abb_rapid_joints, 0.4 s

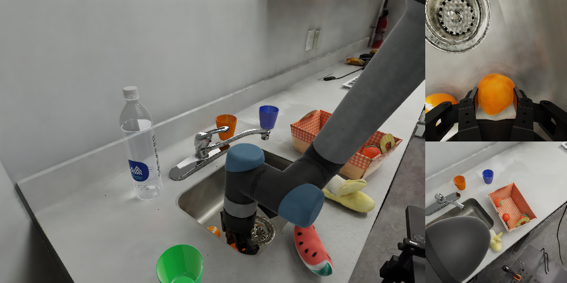R joints -182 -54 125 -160 -88 108, 481 129 -104, 0 4 -100, -94 33 2, 44. Camera 250 454 457, 59 -62 -51, -73 -68 -1
MoveAbsJ [-181.7,-54.4,125.0,-160.5,-88.0,107.5], vmax, fine, tool0;
g_MoveTo 43.7;

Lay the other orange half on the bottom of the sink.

MoveAbsJ [-181.9,-53.7,125.1,-161.4,-87.8,107.1], vmax, fine, tool0;
g_MoveTo 58.8;
